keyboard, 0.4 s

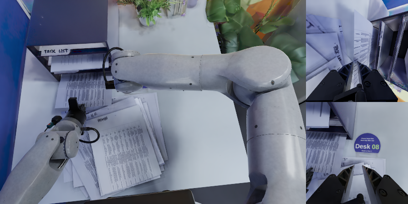R -98 742 336, -11 96 24, 99 8 14, 19. L -260 784 282, 0 71 71, -5 -70 71, 9. Camera 853, 0 93 36, 100 0 0

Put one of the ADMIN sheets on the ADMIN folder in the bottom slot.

R> d26 s37 i2 q2 l1 L> a2 f5 w33 k3 x9
